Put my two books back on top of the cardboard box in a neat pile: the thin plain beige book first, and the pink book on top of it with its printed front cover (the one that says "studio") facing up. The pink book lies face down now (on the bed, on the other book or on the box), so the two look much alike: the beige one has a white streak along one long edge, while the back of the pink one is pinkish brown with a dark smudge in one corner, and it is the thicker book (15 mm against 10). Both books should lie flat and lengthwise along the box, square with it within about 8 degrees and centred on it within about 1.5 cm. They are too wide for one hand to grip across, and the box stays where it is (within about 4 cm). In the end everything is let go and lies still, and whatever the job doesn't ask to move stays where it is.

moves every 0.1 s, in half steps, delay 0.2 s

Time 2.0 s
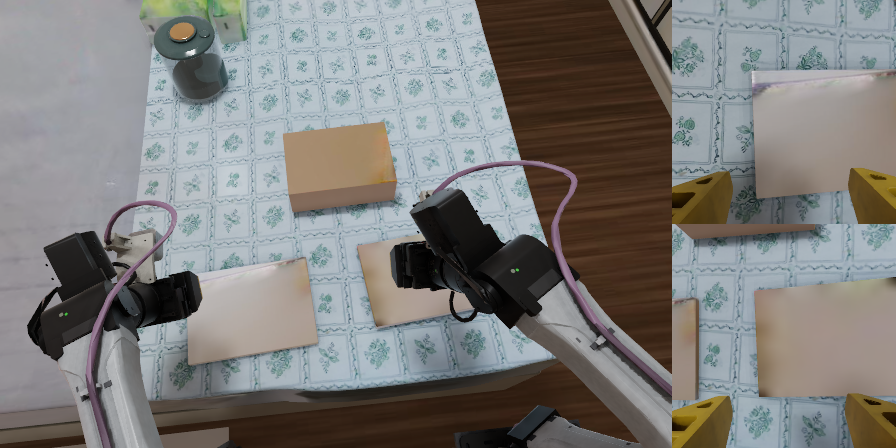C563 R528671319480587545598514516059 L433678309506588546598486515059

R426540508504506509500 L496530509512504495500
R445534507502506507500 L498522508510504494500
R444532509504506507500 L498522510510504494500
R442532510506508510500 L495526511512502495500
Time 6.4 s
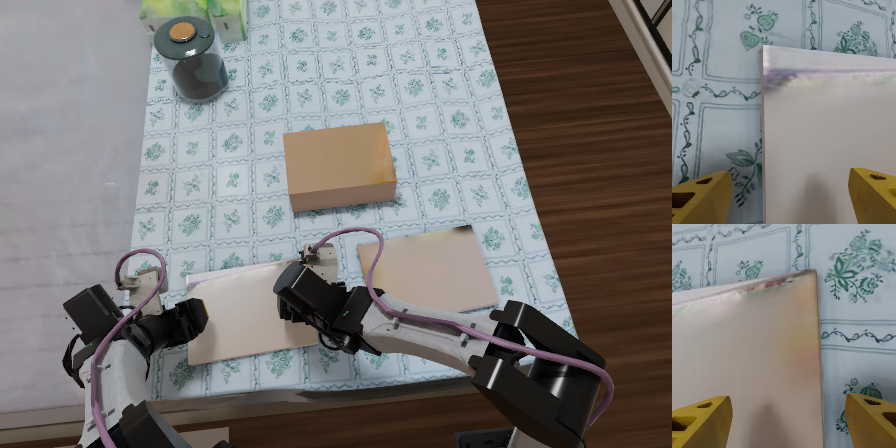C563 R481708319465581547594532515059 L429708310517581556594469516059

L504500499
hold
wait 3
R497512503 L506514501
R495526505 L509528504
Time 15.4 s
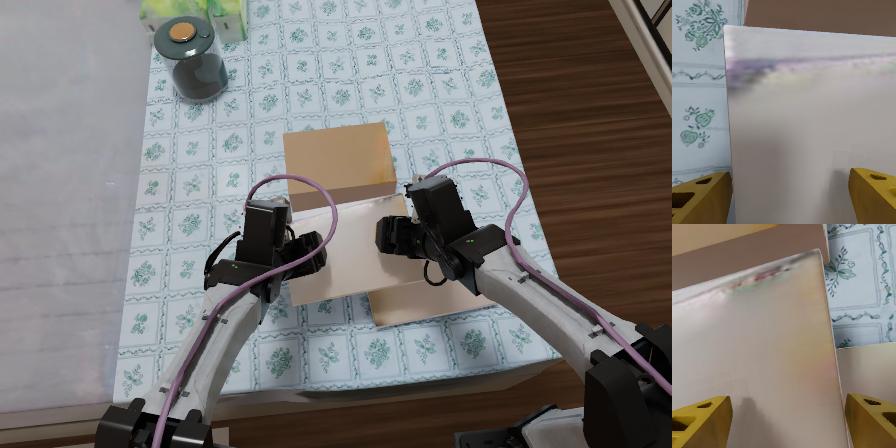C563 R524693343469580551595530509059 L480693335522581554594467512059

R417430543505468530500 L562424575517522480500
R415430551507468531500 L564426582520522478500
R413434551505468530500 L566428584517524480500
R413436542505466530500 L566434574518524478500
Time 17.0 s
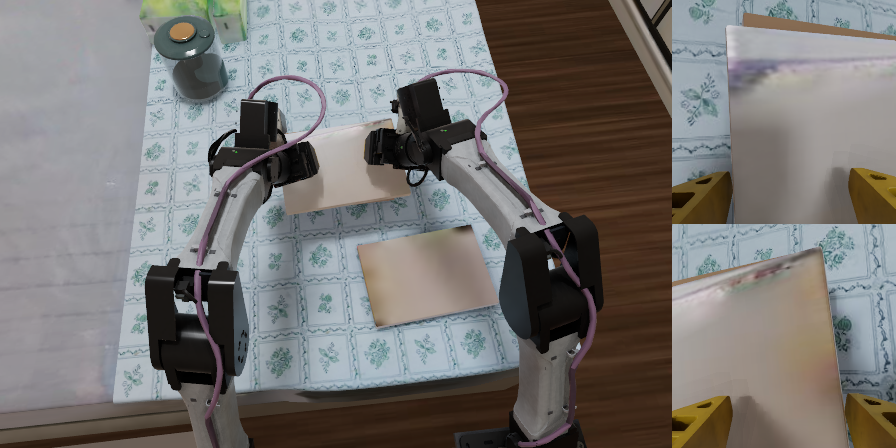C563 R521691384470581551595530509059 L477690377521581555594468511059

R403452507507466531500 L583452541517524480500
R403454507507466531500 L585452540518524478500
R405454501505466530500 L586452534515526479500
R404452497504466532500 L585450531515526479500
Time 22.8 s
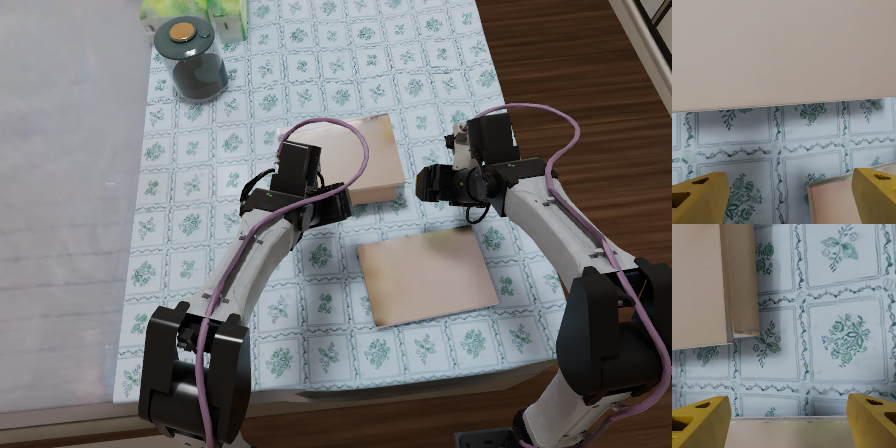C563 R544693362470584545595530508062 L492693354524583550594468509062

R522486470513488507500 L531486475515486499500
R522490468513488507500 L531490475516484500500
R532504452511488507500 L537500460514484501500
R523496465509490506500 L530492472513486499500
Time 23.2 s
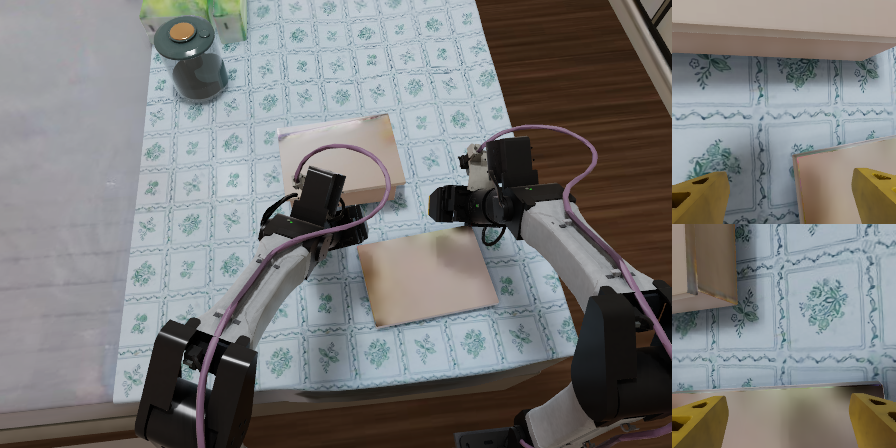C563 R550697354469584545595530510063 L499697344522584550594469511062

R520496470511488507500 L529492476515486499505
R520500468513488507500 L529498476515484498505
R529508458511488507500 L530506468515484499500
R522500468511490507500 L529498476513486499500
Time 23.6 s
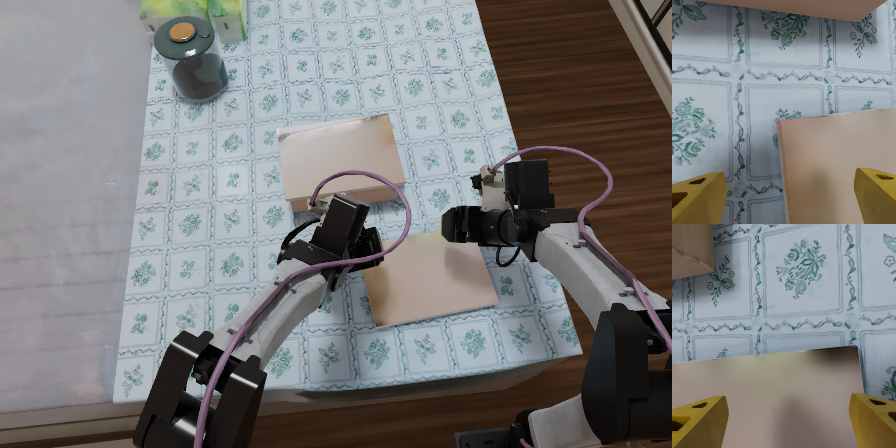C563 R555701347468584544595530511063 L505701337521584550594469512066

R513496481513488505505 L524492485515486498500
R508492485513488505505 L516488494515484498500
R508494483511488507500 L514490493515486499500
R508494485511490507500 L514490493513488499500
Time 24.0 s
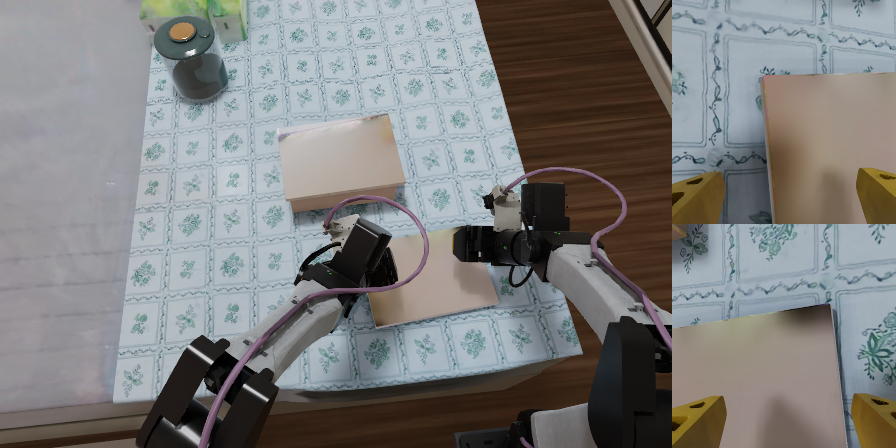C563 R561707340468584543595530512068 L510707329520584551594469514067

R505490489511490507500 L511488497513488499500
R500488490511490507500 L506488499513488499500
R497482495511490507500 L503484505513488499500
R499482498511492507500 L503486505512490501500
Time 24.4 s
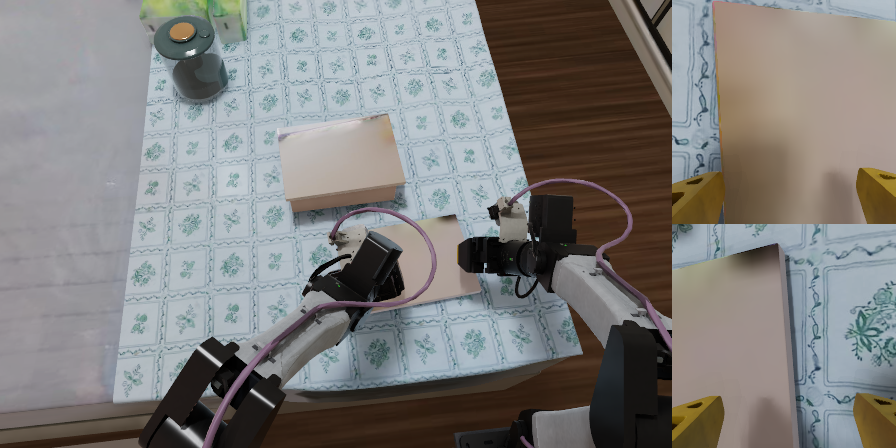C563 R563709337467584543594530513068 L513708326520583551594469514067

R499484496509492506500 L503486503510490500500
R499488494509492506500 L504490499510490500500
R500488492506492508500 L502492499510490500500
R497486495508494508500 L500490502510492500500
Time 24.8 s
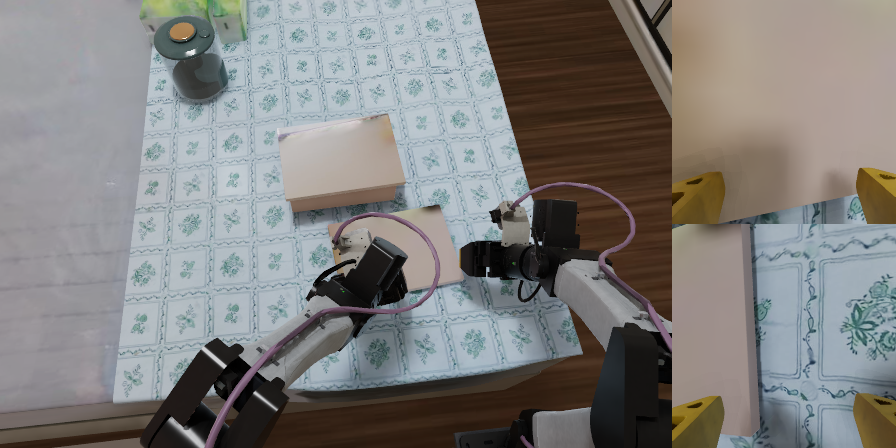C563 R564710336467584544594530515068 L514709325519583553594468515067

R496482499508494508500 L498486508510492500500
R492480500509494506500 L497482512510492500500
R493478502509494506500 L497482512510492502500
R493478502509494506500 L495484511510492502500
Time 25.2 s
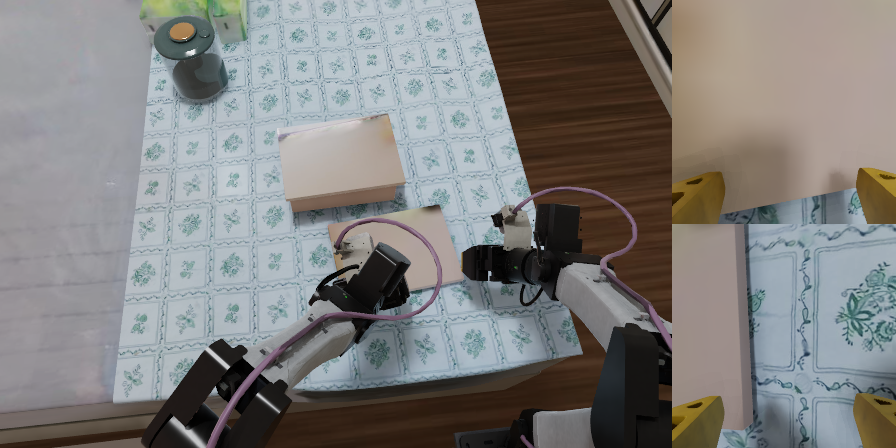C563 R565711335467584544594530515068 L515710324519583553593468516067

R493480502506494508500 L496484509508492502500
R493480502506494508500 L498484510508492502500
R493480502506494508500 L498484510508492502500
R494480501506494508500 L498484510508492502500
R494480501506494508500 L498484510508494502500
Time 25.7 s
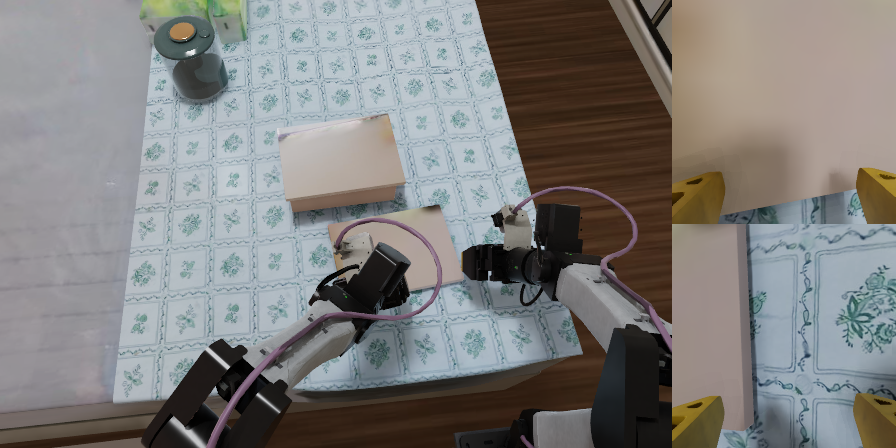C563 R565711335467583544594530515068 L515710324519583553593468516067

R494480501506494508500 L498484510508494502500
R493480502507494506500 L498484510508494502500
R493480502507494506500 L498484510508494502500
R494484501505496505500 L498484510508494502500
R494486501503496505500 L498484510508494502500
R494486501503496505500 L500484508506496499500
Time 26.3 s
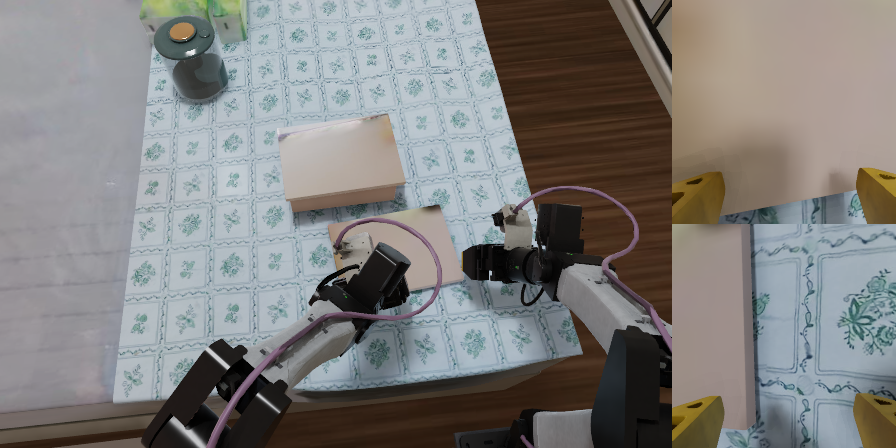C563 R564710335465583545594530516068 L515710324518582554593468517067

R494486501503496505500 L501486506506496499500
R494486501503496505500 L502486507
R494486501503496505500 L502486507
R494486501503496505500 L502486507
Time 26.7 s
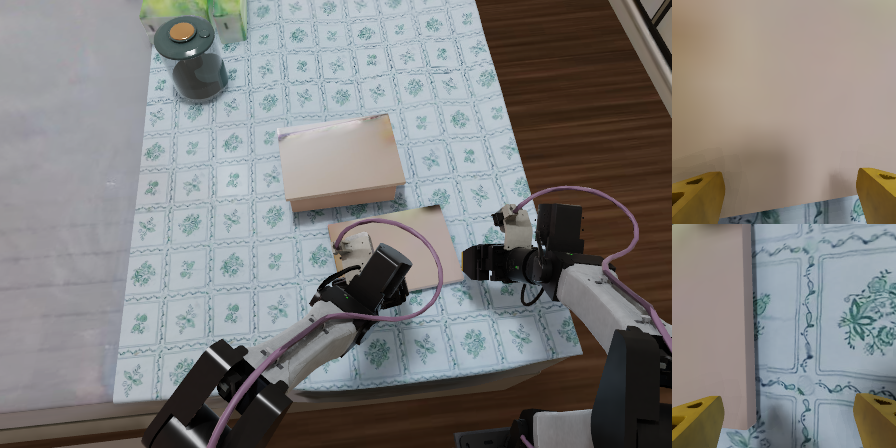C563 R564710335465583545594530516068 L514710325516582555594469518067

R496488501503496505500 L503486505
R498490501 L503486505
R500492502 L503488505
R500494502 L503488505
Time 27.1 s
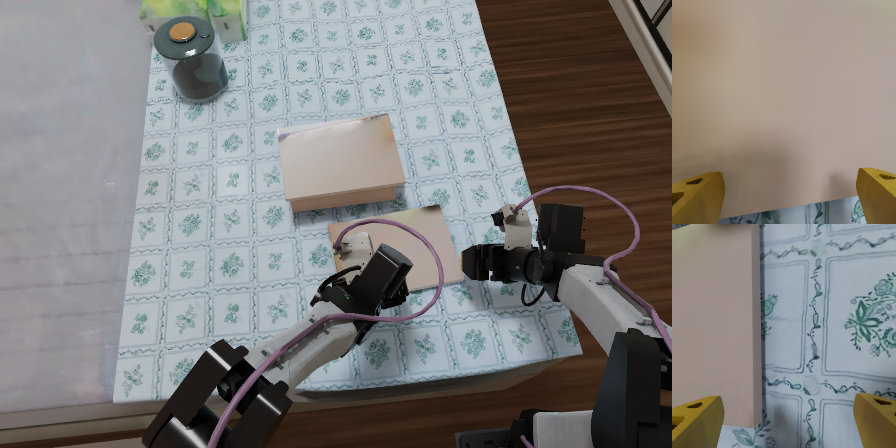C563 R564709335463581545593532518068 L514709325516582555594470518067

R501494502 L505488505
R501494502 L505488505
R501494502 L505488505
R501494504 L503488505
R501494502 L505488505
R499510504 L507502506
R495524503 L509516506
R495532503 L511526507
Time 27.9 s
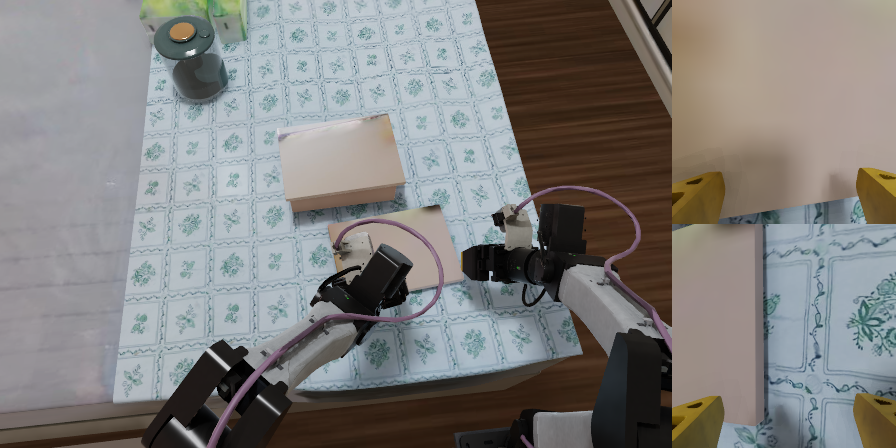C563 R563709335462581545593533519068 L514709325516582556593469518067

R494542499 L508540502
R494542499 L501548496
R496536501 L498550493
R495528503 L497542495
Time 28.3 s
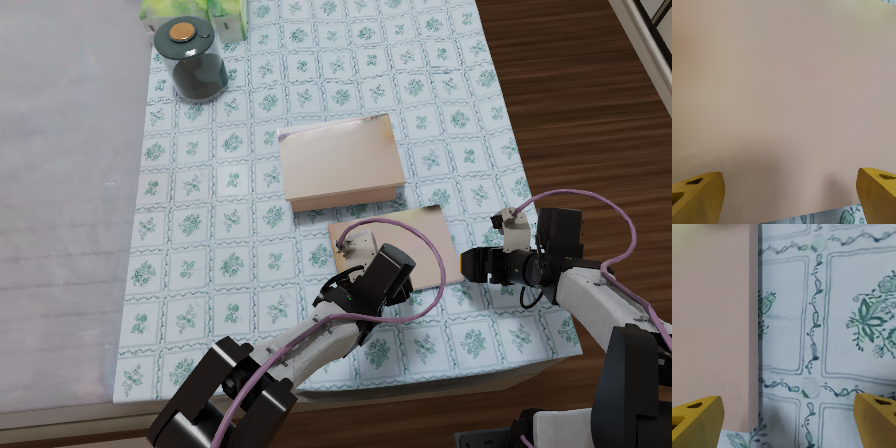C563 R563712335463581546593532519068 L516710327518579558593466517067

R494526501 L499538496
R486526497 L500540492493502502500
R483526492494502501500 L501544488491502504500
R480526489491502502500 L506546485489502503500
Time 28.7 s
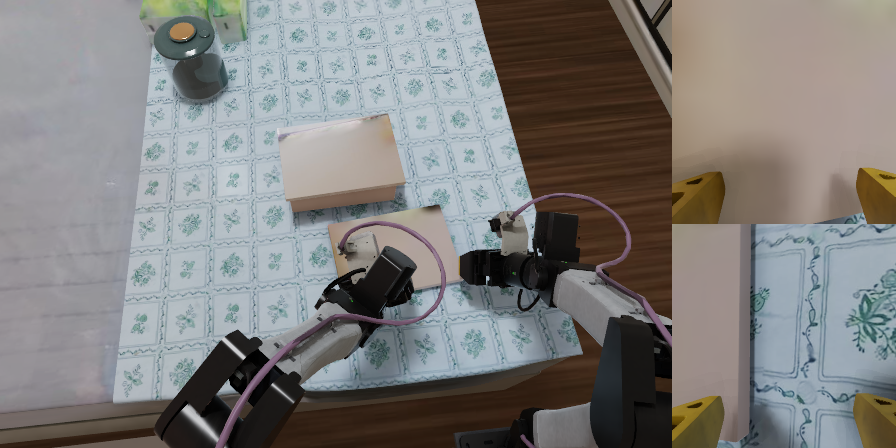C563 R563714335463580547593532520068 L517711327519578560592465516067

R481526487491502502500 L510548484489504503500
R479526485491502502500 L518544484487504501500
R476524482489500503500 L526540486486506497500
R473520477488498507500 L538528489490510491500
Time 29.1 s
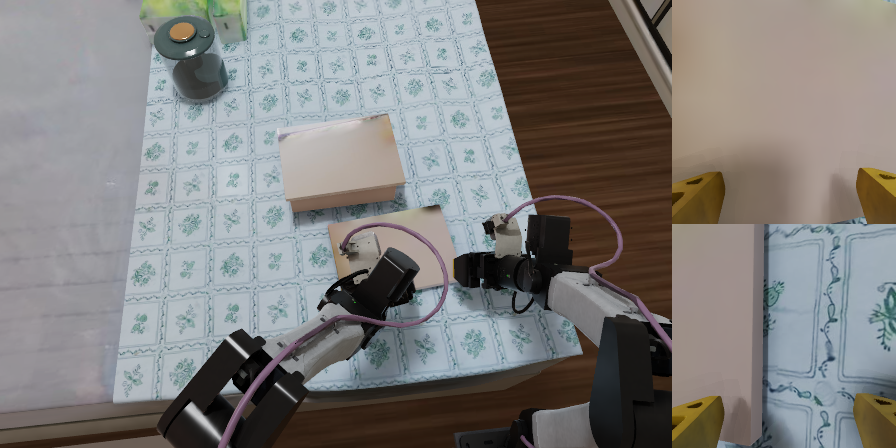C563 R560715334461580546592533521068 L518711328517577561593466516067

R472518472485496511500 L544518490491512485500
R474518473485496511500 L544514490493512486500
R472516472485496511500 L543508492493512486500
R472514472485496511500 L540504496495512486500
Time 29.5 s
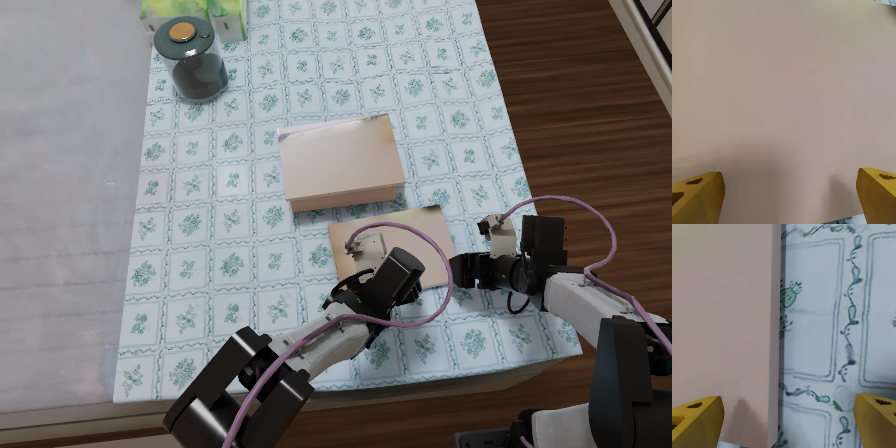C563 R558715334459579545591535522068 L521711328521576561592463515067

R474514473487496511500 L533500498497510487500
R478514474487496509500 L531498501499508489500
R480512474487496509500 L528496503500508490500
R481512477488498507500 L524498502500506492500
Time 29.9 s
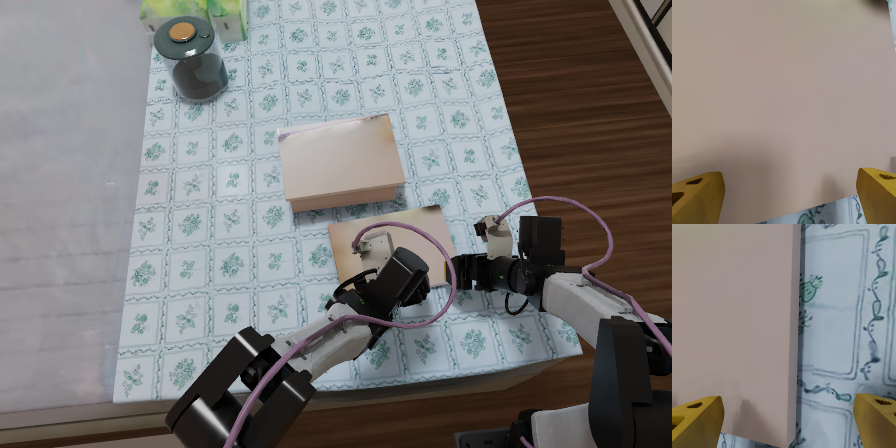C563 R556715333455578543589538523068 L525710327528575559590458512067

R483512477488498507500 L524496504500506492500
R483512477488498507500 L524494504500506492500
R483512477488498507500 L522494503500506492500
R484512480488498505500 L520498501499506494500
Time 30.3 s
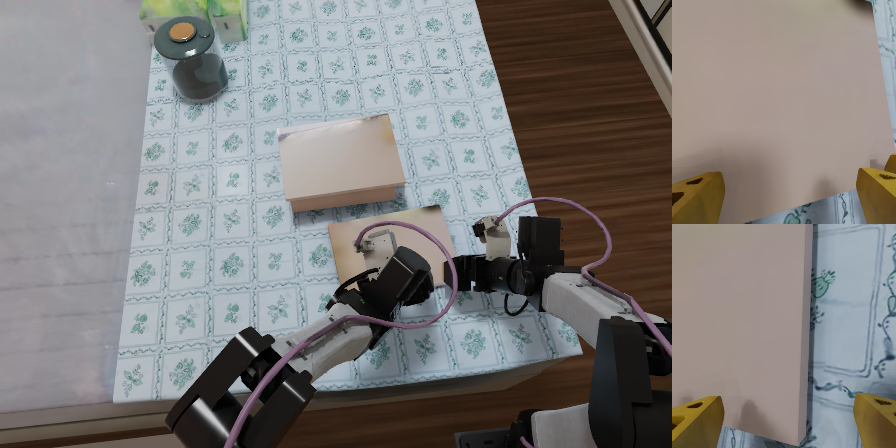C563 R554714332453578541588541524068 L527709328531574560589455510067

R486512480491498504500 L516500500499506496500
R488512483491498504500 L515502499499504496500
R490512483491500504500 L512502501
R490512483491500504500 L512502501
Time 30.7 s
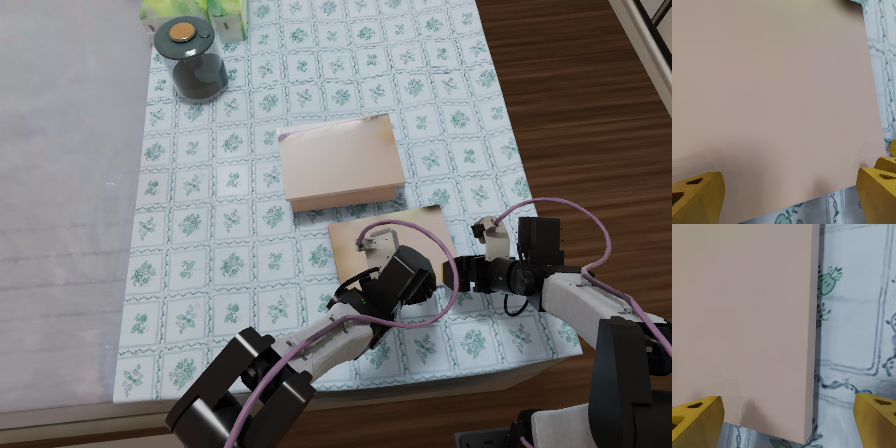C563 R554714332451577541587542525068 L528708328532573560588454509067

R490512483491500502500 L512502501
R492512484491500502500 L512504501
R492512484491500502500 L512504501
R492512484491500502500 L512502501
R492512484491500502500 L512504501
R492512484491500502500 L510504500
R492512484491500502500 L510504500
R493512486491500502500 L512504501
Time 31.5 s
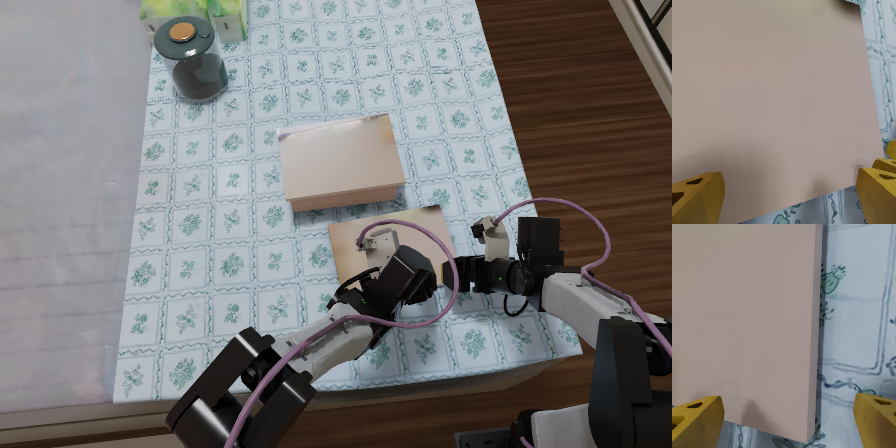C563 R553714332451577540587542525068 L529708328533573560588453509067

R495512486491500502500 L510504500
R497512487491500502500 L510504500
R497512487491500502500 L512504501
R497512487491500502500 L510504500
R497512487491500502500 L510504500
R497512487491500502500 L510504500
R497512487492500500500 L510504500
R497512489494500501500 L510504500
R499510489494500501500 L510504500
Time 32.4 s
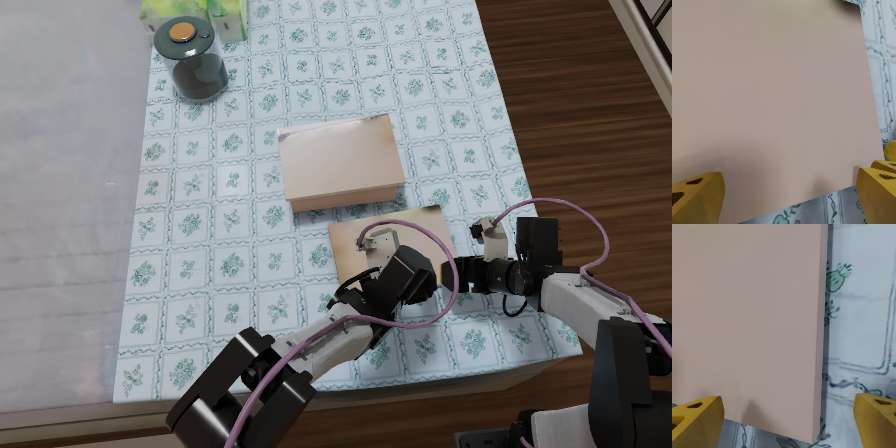C563 R553714331450577540587543525068 L529708328533573560588453509067

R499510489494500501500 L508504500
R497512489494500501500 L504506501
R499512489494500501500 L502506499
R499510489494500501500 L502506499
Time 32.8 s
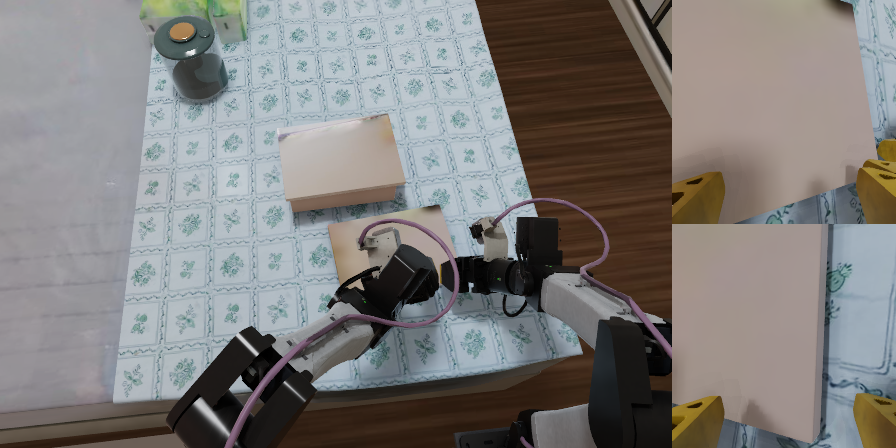C563 R553714331450577540587543525068 L530708328535572560587452508067

R496492499495504497500 L475496508497498505500
R493472511497506495500 L449486516496496509500
R495468513498506493500 L445484515495496511500
R502456535504508491500 L427480519497496514500
R506446557512510486500 L421476518496498516500
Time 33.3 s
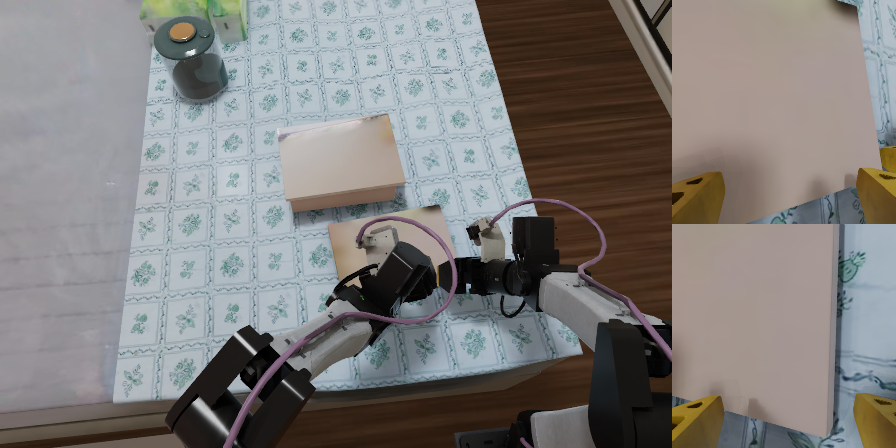C563 R551714330450579536586545523068 L527707329533574559588453510067

R508448560515510487500 L435480513497500514500
R507456564515510487500 L431488512496500516500
R509470562514512487500 L436496509494502515500
R507474565514510487500 L436502507495502513500
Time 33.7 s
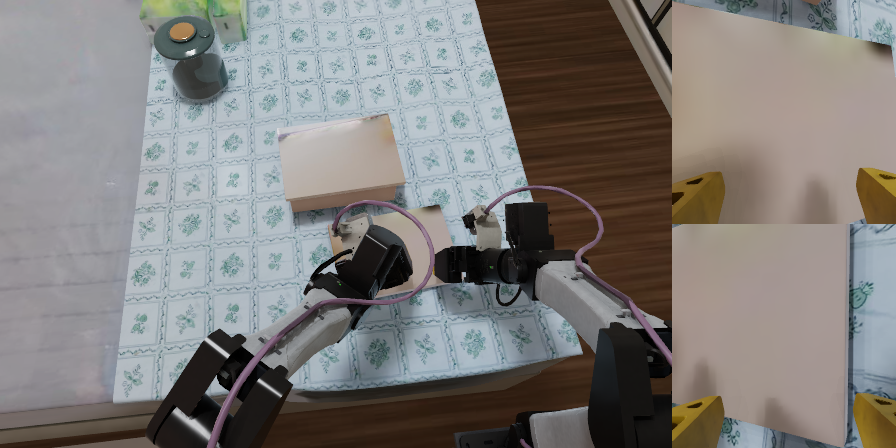C563 R549709333453580537588542521068 L517705334527576559589457514067

R509480556513508489500 L452498505498502510500
R510488552513508489500 L463498501498502510500
R510490550513508491500 L467500498498504510500
R507490553515508491500 L465504500496502509500
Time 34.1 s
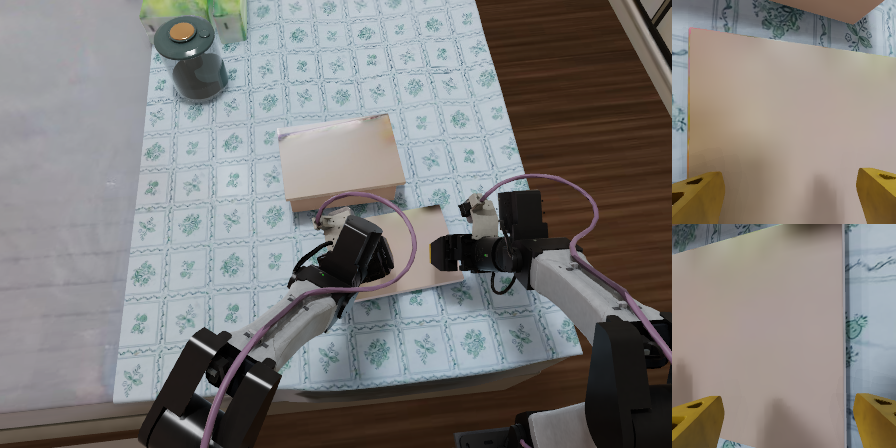C563 R549708338456581539590539520068 L509706336522578558591462516067

R507486555516508492500 L463504501496500507500
R509482556518508492500 L467504498496500507500
R508480558518506492500 L474504496496502507500
R509482556518506492500 L475506494496502507500
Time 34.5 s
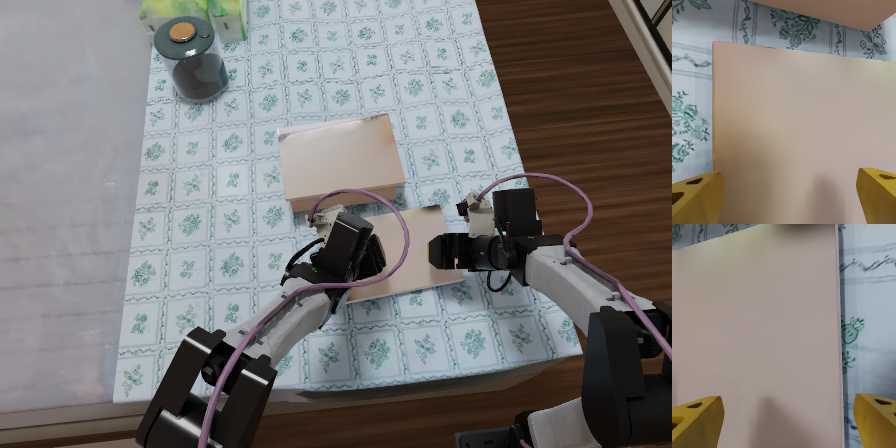C563 R548710339459583538591537518068 L505706338520579558592464517067

R507484555518506492500 L474508496496502507500
R506484553518506492500 L472510495496502507500
R508482549518504494500 L479510493497502505500
R509478548518504494500 L483510492497502505500
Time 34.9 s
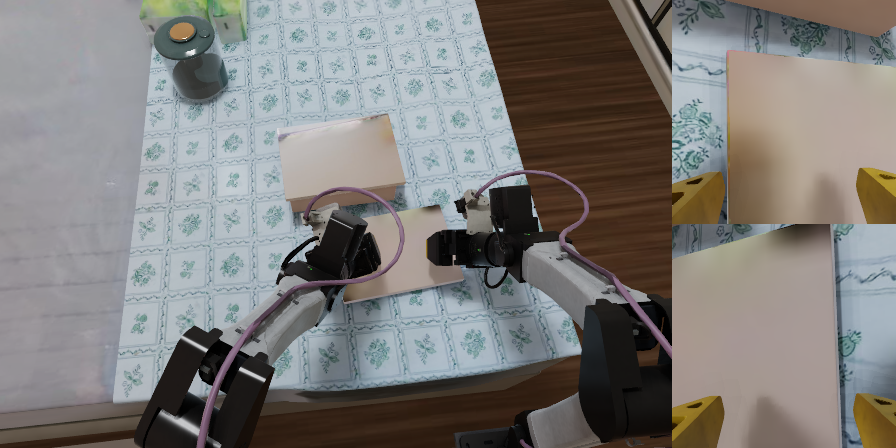C563 R548711341460583539592536517068 L502707339519579558592465517067

R509476546518504494500 L486510488497502505500
R509476546518504494500 L488510489497502505500
R510478544518504494500 L488510489495502505500
R510478544517504496500 L488510489495502503500
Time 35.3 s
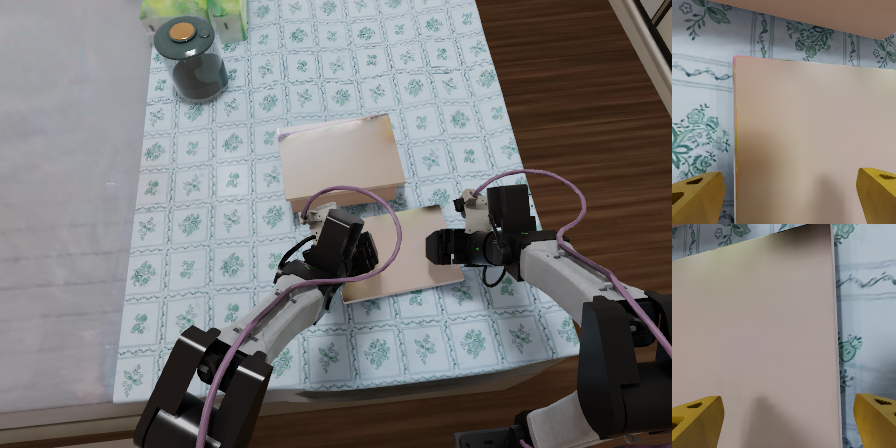C563 R548711342461583539592535517068 L502707339519579558593466516067

R508478541517504496500 L488510489
R508478541517504496500 L486510488495500505500
R508478541517504496500 L486510490497500505500
R508478541517504496500 L486510490497500505500
R509480539516504496500 L486510490497500505500
R509480539516504496500 L486510490497500505500
R509480539516504496500 L486508490497500505500
R509480539516504496500 L486510490497500505500
R509480539516504496500 L488508491
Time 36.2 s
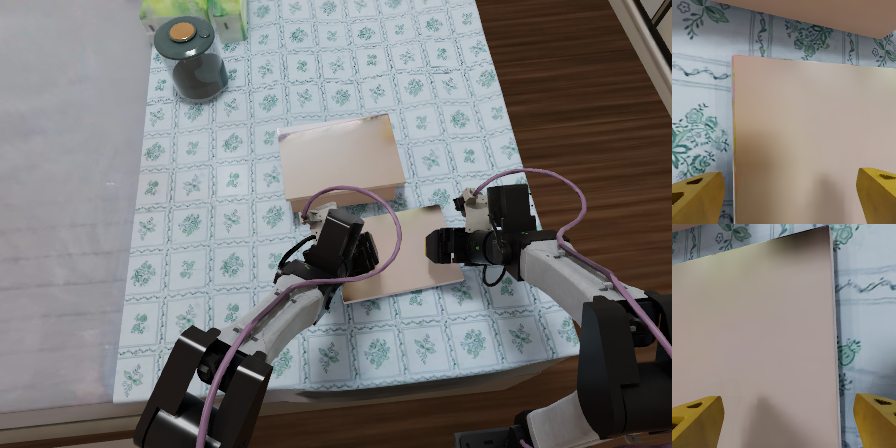C563 R548711342461583540592535517068 L502707339519579558593466516067

R509480539516504496500 L488508491
R508482535516504496500 L490506491
R506486524511502497500 L490506491
R505492514507502498500 L490506491
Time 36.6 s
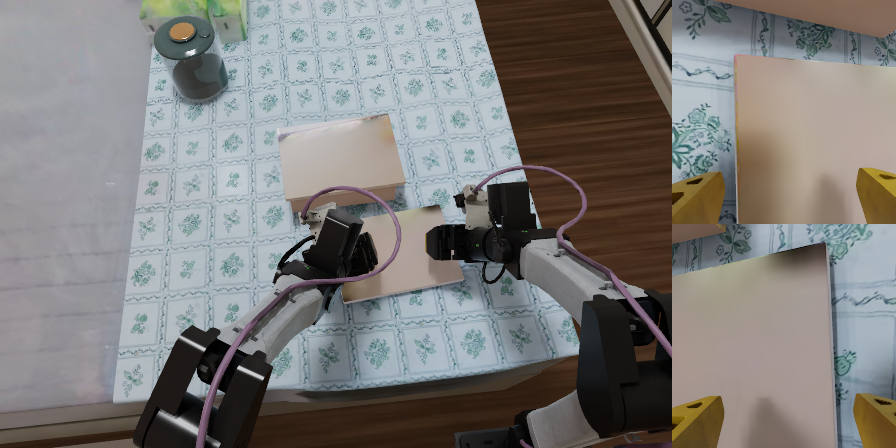C563 R549709346462582544593533518068 L502707339519579558593466516067

R504496507 L490506491
R502496507 L490506491
R503496505 L490506491
R503496505 L493502494
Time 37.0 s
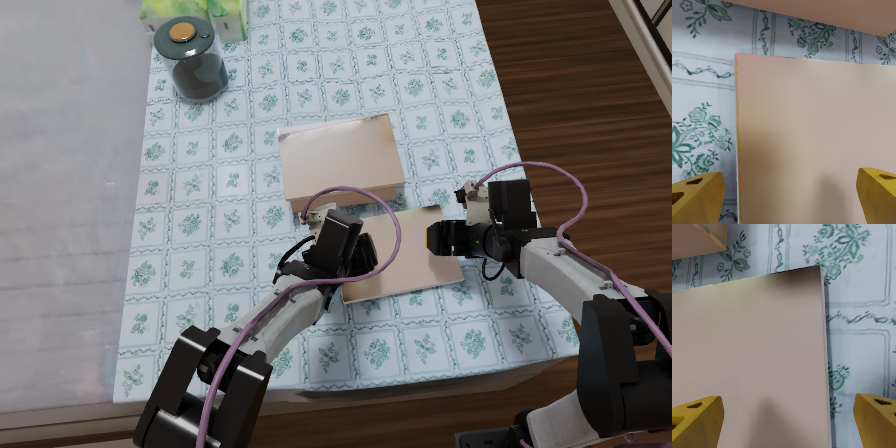C563 R549709347463581545593532518068 L501707338519580557593467516067

R503496505 L497498497
R503496505 L498494501
R501496504 L498494501
R499510504 L501508502
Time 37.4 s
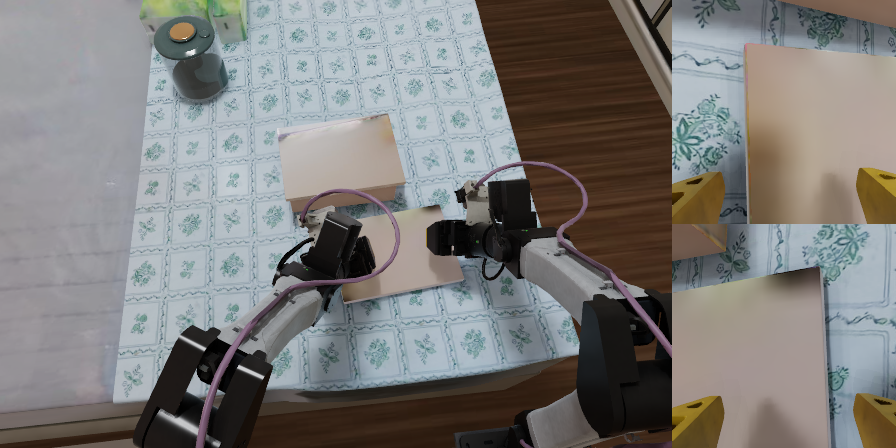C563 R549708347463581545593532518068 L500708337518581556593468517067

R497524505 L505522503
R495534503 L507530504
R493540496 L511534507
R494538490 L510534509
R496532491 L508530508
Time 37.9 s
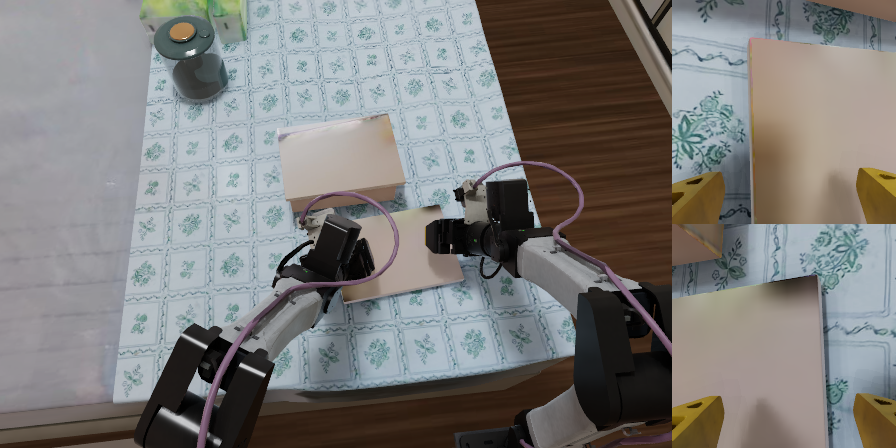C563 R549711348463580547593532518068 L500711337517581556593469517067

R496528491 L510524509
R496526491498498500500 L511522507
R491524485496498501500 L515520506501500496500
R488524483494498501500 L520520503
